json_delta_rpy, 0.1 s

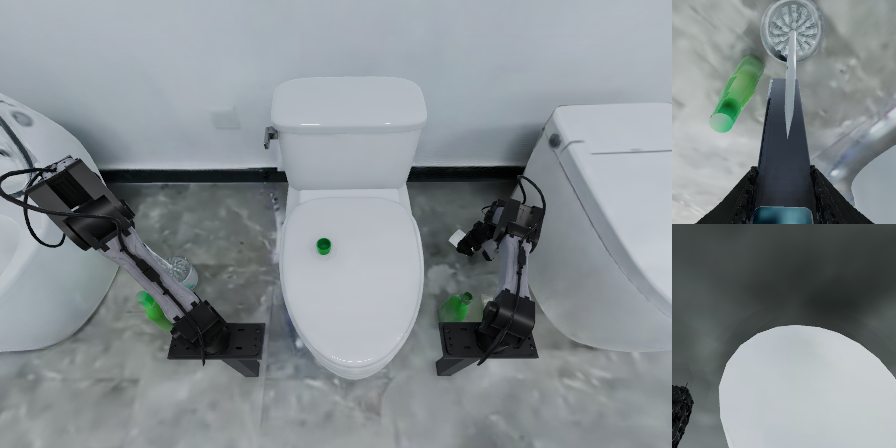R 454 -467 27, 20 20 -96, -72 70 -1, 93. L 276 598 400, -5 -6 -100, 68 -73 2, 26. Camera -195 38 1228, 52 0 -85, 0 -100 0

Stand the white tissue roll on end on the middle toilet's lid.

{"right": {"rotation": {"roll": 0.0, "pitch": 0.0, "yaw": 0.2}, "grip": 1.00}, "left": {"position": {"x": 16.1, "y": 15.4, "z": -6.0}, "rotation": {"roll": 2.6, "pitch": -2.3, "yaw": 0.1}, "grip": 0.00}}
